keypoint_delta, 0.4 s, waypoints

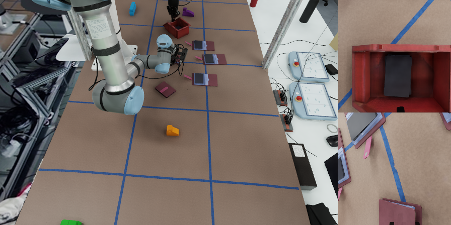R 58 964 1130, 25 82 52, -35 57 -74, 31. L 39 893 1468, 0 100 -1, 58 -1 -81, 0. Camera 1001, 1 81 59, 100 -1 0

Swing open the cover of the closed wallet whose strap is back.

R504475513503498505500503498 L500500500497500504503500497
